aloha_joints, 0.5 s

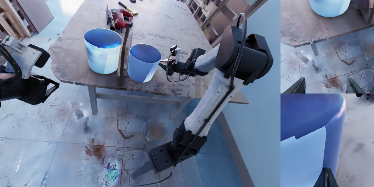R joints -37 113 57 7 -66 -43, 416 -429 94, 76 57 -30, 59 -81 -5, 0. L joints -40 75 49 -14 -1 -1, 294 62 174, 59 -49 -64, -63 -77 0, 45. Camera -28 -34 507, 51 -39 -77, -37 -91 21
[-0.704, 1.304, 0.859, -0.245, -0.011, -0.013, 0.46, -0.642, 1.972, 0.997, 0.130, -1.156, -0.755, 0.00]

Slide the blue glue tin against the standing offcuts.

[-0.704, 1.304, 0.859, -0.245, -0.011, -0.013, 0.46, -0.642, 1.941, 0.993, 0.109, -1.133, -0.774, 0.00]
